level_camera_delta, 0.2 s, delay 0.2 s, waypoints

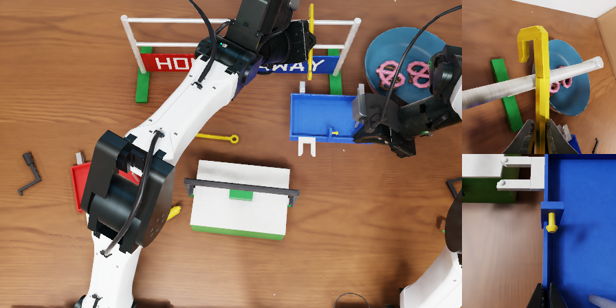R 240 790 310, -65 76 -1, 7 8 99, 3. L 140 707 470, 70 55 45, 70 -64 -31, 7. Camera 901, -1 94 33, 100 1 0

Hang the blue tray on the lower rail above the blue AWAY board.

R469485530500498505497 L498507484498500502493
